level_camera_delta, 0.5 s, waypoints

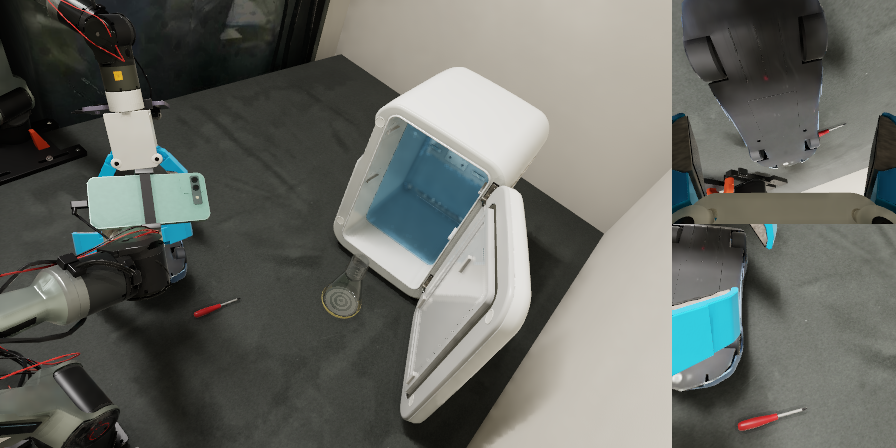R -175 644 535, -21 70 68, 92 -9 38, 157. L -185 688 648, 29 88 -37, 94 -20 26, 157. Camera 786, 19 69 70, 96 -27 0

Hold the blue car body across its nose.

R478501500498490509500 L496513497496485522500
